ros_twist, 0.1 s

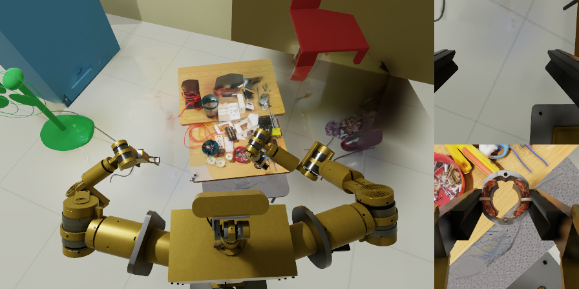R 436 -204 129, 26 -22 -94, -64 -77 0, 46. L 444 399 170, 23 -4 -97, 2 -100 5, 91. Camera -156 23 1404, 50 0 -87, -4 -100 -2

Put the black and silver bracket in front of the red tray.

right_twist: {linear: {x: 0.000, y: 0.000, z: 0.000}, angular: {x: 0.00, y: 0.00, z: 0.00}}
right_gripper: {position: 0.036}
left_twist: {linear: {x: 0.084, y: -0.164, z: -0.170}, angular: {x: -0.03, y: -0.55, z: -0.47}}
left_gripper: {position: 0.091}
